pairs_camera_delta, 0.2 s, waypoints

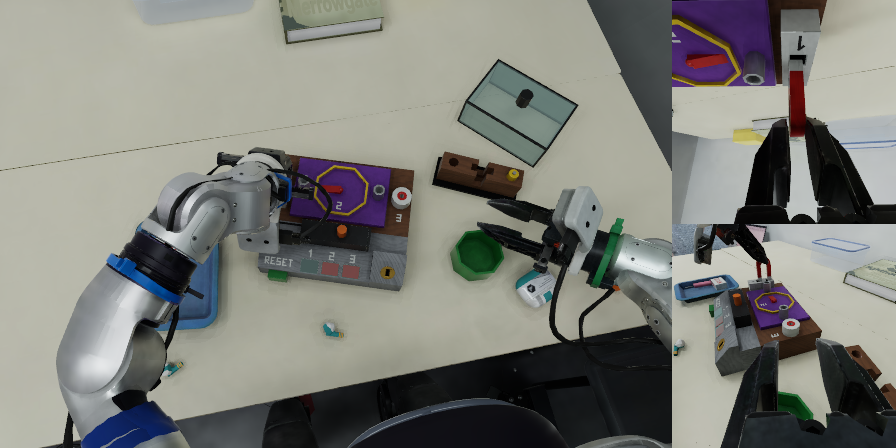R 185 -9 601, -86 -33 40, 46 -83 30, 23. L -73 -78 644, 10 -33 94, -99 -15 5, 9. Camera 686, 0 -35 -94

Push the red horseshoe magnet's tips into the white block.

R: position x=+0 y=+0 z=+0 grip=+1 | L: position x=-2 y=+4 z=-1 rotation rx=-0.8 ry=-0.1 rz=+0.1 grip=-9
